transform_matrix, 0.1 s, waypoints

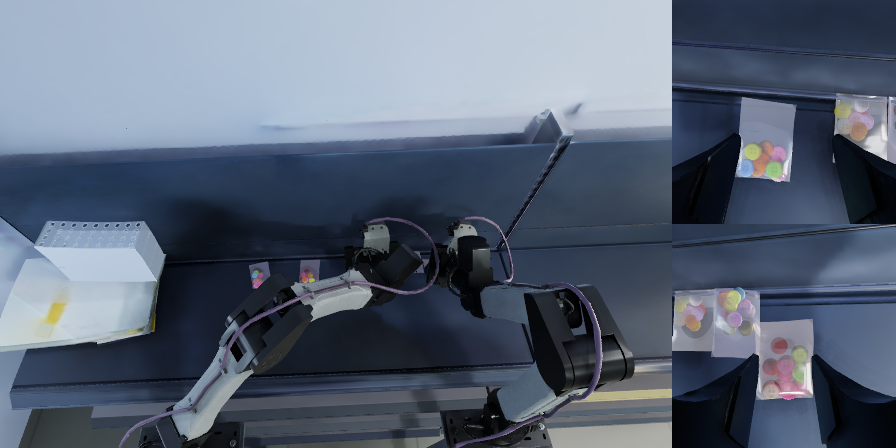R 368 -259 28, 77 12 -63, 1 -98 -18, 45. L 388 -89 25, 82 5 -57, 7 -100 2, 80. Camera -89 15 914, 57 -2 -82, -5 -100 -1
right matrix: 0.640 0.011 0.768 0.368 -0.131 -0.984 0.123 -0.259 0.757 -0.179 -0.628 0.028; gripper: 0.045
left matrix: 0.566 0.071 0.822 0.388 0.054 -0.997 0.049 -0.089 0.823 0.017 -0.568 0.025; gripper: 0.080

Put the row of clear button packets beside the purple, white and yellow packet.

right matrix: 0.590 -0.013 0.807 0.396 -0.145 -0.985 0.090 -0.262 0.794 -0.171 -0.583 0.027; gripper: 0.034
left matrix: 0.571 0.071 0.818 0.386 0.042 -0.997 0.057 -0.083 0.820 0.001 -0.573 0.020; gripper: 0.081
